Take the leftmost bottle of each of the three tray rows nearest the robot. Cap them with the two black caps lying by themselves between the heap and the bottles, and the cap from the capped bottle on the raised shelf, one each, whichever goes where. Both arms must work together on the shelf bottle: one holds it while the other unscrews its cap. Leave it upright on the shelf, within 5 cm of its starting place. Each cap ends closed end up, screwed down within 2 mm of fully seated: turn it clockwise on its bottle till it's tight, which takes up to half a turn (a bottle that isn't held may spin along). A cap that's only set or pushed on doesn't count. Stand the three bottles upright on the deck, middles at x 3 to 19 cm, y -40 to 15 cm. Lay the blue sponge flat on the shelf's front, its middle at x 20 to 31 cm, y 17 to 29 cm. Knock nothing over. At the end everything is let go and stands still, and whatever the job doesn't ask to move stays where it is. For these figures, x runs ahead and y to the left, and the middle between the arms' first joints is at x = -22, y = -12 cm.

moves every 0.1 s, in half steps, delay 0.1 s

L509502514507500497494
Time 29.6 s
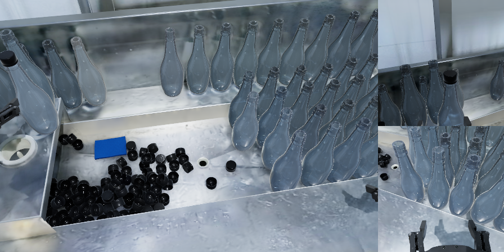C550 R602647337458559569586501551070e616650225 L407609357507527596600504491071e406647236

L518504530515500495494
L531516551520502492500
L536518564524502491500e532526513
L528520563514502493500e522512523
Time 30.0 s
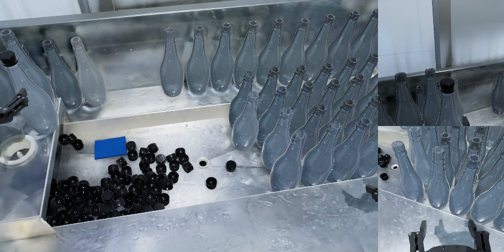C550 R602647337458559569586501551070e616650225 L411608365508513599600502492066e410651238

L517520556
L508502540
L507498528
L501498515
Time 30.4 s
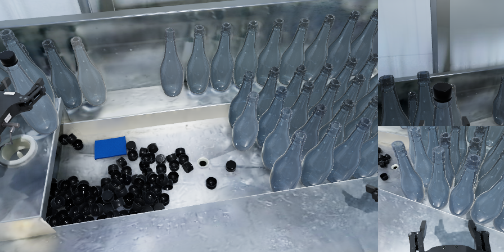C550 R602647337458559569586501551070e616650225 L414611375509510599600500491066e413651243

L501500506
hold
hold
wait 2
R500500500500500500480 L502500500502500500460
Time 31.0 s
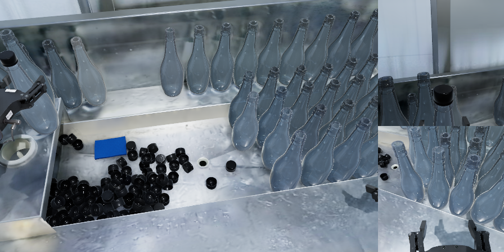C550 R602647337458559569586501551070e616650225 L414611376509510599600500491066e413651244

R500500500500500500480 L502500500502500500460
R500500500500500500487 L502502498500500500460
L502502498500500500464
L500502500500500500464
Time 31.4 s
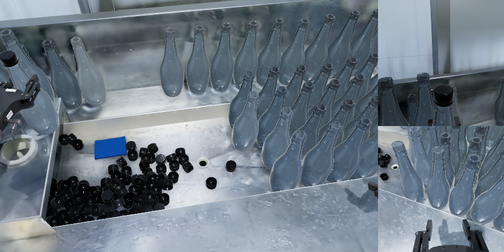C550 R602647337458559569586501551051e616650225 L414611376509509599600500491037e413651244

L500500500500500498465
hold
R486494499501498504500 L500492500
R472488498501496506500 L500484500
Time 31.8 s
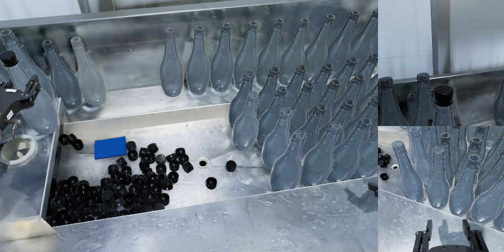C550 R601646337458559569586502551051e616650225 L414611376509509599600500491037e413651244

R439476498501494515500 L509468494503502505490
R414464499504490521500e496504507 L517452487506504511490
R396454500505488525500e493510513 L541440469513508525490
R391458495503488525500 L558440456519512536490
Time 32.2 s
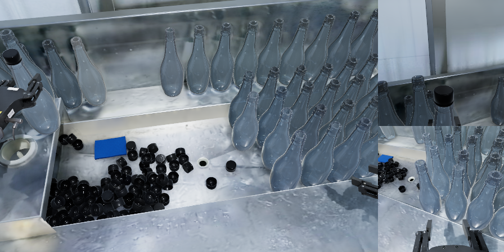C550 R588641337447551567582511556051e614652228 L417608374511510599599505489037e412650244

R382452497505486527500 L580462457522518545490
R380448499506486530500 L587478462523518549490
R382444501506488530500e496504522 L592498488522520551490
R387452502503488525500 L595508513522520551490
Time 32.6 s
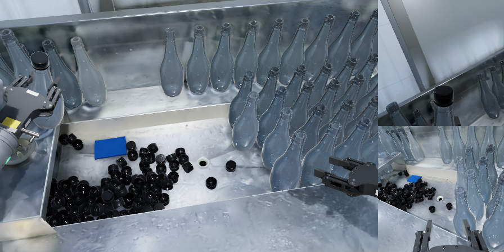C550 R564631336432537563573526563051e610657234 L433603368521501598590538480037e406647237

R393456517498492520500 L593518533522518551490
R394450532496496522500 L594516541525518550490
R395450548493498517500 L595518543523520549490
R397446557491500516500e473496615 L597518546523520549490
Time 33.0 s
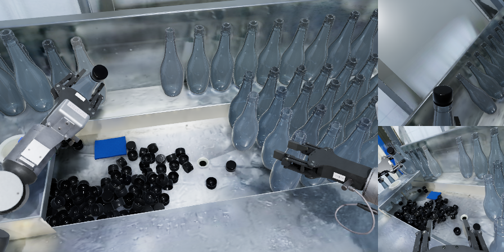C550 R543622341425527560566540564051e608658245 L453609374535498594566572477037e405643242

R400444562491502516500e480480612 L595514545523520549490
R402444562491502516500 L597514546523520547490
R405452559491502515500 L587508544522518543490
R407454557491502515500e472464588 L580504540521516539490
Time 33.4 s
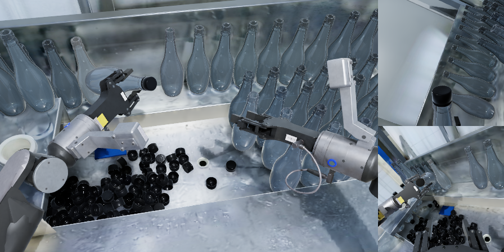C550 R523613354424523560562553558051e603655266 L472617383549500587533593481037e408640254

R415474550491502516500e473474566 L554494527517510528490
R431496550489504514500 L535488517511506516490
R441514539489502514500 L515482509509504506490
R453520531491502515500 L505478503506502501490
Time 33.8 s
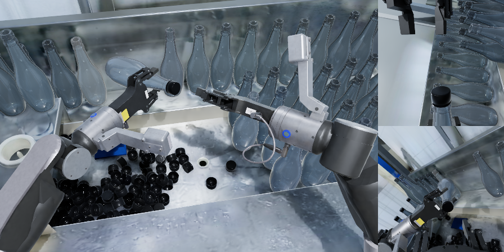C550 R507609365423519561557564552051e595652279 L482621388554504584514598487037e412637262

R467518520492502511500 L500478502
R480514510493502505500 L500476500
R491506506 L500478500
R497500504 L500478500
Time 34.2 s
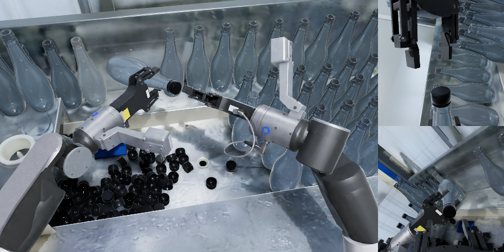C550 R502613368423518561554569548051e590654280 L482621389554504584513598487036e413636262

L500482500
L500486500
L500492500
L500496500
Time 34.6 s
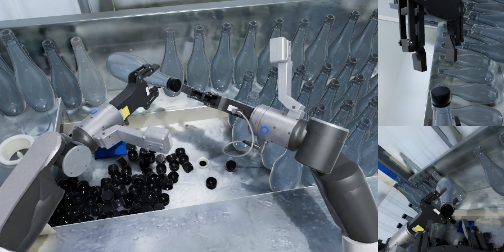C550 R502613369423518561554570548051e589654280 L482618389555502584513598488036e413636262

hold
hold
R491502506500500500494
R481504513498500498494
R465508522
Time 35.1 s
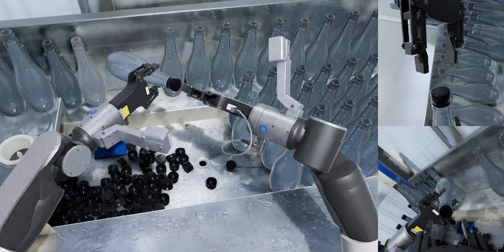C550 R501613370423518561554569547047e588653281 L482618389555502584513598489036e413636262

R457510530497498495500
R458510526
R467504522
R477504514
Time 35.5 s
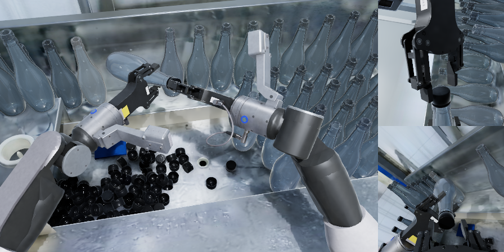C550 R493615375423521561556569546045e583651286 L482618389555502584513598489036e413636262

R484504509
R491502504
R496500501
hold
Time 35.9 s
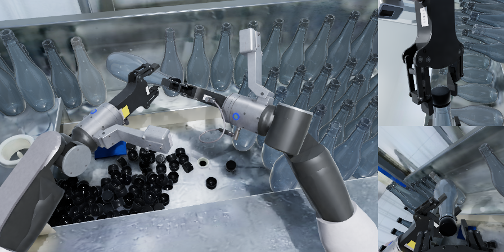C550 R491616377423521560555569546045e581651287 L482618389555502584513598489036e413636262

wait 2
R500502500500500500492
R500502500500500500492
R500502500500500500483
R500502500500500500483
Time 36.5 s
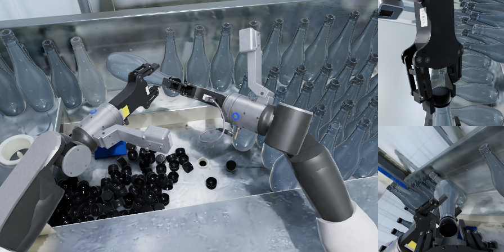C550 R491615377423521560555569547036e581651287 L482618389555502584513598489036e413636262

R500502500500500500483
R500502498500500500483
R500502498531490476492
R500504498563482449492
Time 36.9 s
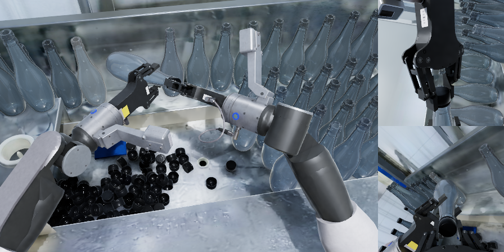C550 R491615377423520561557565551028e583649288 L482618389555502584513598489036e413636262

R503504496573480439492
R503504496576480438490
R503504496576478438490
R503502496573478439490
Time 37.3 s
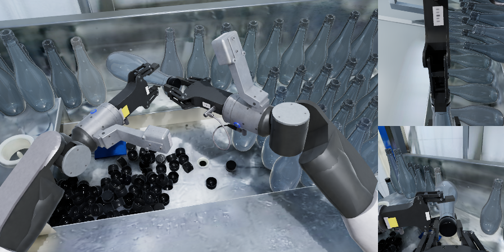C550 R491615377423520561562502578028e597639290 L482618389555502584513599489036e413636262

R502502498573480439490e539442510 L498500502
R502502498575480439490e529450506 L496500501
R501502496573480439490 L495500503
R503502496573480439490 L495500503
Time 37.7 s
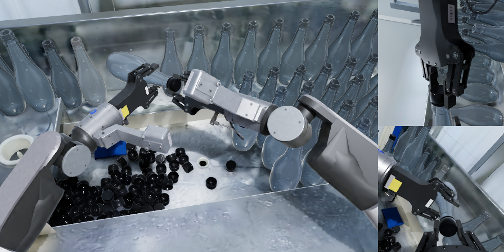C550 R491616377423520561536436568028e605627292 L482618389554502584513598489036e413636262

R507498493542488465490 L495500505
R510498490510496492490 L493500507
R513496486 L486500509
R517496485 L484500511
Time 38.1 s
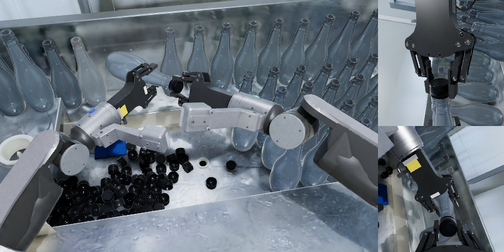C550 R493616376423521560517415551028e609621292 L481619390555502584513598489036e413636263

R512494492 L488500508
R504496499 L495498505
hold
hold
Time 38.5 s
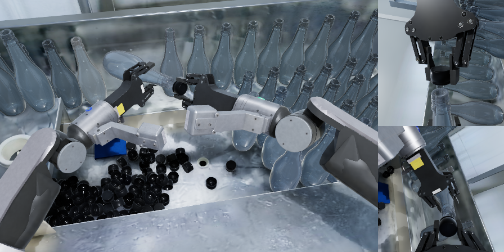C550 R494615374423521560516415550028e611620290 L480619391555502584513598489036e412636263

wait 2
R507496495 L487496493497498493490
R512494490 L478490487496496487490
R532478492495496493490 L452484474490490478490
R547464497490492488490 L436480465486486467490
R570428518491490482490 L419472455483484460490
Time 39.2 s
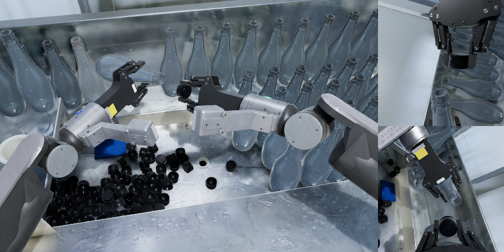C550 R498614372422526557512417554028e613618290 L473615388551499586528595485036e410637258

R580416528488486477490 L414470450480482455490
R588396538487484475490 L409466447480482455490
R586394539485484473490 L413466446482482456490
R572396539488486477490e444418548 L411464446482482456490
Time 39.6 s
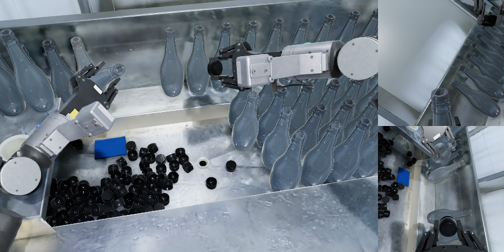C550 R514601376423548542488425565028e612605293 L455608378538497592560577478036e405641246

R562406535487486481490 L413464444482482456490
R540434524493490486490 L413470454482482456490
R525452517498496491490 L413476464482482456490
R516478509499500494490 L412492491482482456490
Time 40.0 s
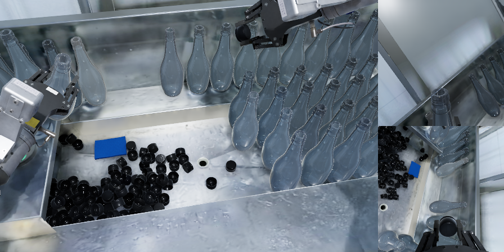C550 R525587381425560529473432569028e603590299 L437601369524499597585549479036e403643238

R513488507 L416504514483482454490
Re504478491 L424524534482484456490
Re506476489 L432528544485486460490
R505498503 L452532535489490471490
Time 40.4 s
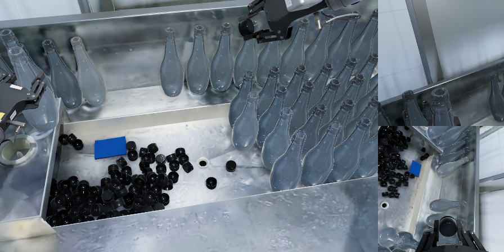C550 R526585381426561529472433569028e603583298 L420604372512507599598516487036e408647241

L471530525494494480490
L489526512498500489490
L499522504
Re504476489 L504514499
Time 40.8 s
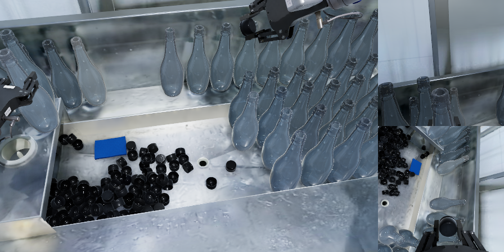C550 R526585382427562530471433569028e603581297 L414609377508509599600504491036e411649244

Re504474489 L506512499
R508500502 L506506499
L506506499
L506506499
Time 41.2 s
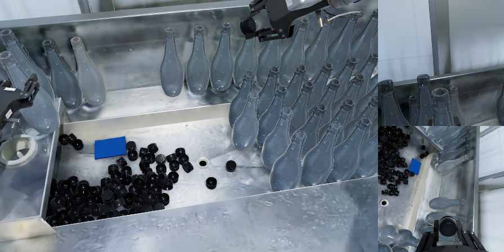C550 R527584382427561530472433568028e603579296 L413610377508509599600504491036e411649244

L506506499
L506506499
L504504501
L502504500
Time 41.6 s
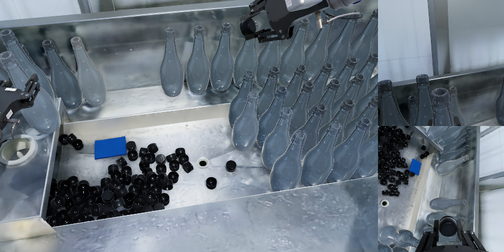C550 R526585382427561530472433569028e604578296 L414610377509509599600504491036e411649243

L502504500
L502504500
L500504500
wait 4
L500502500498500500525
L500502500498500500525
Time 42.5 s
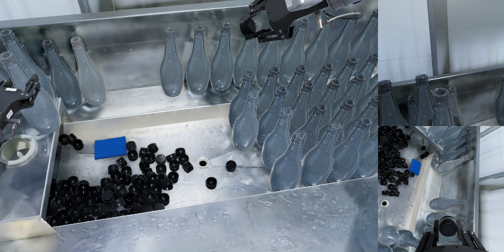C550 R526585382427561530472433569028e604578296 L414610376509509599599504490037e411649243

L500502500500498502521
L498498500502498500505
hold
hold
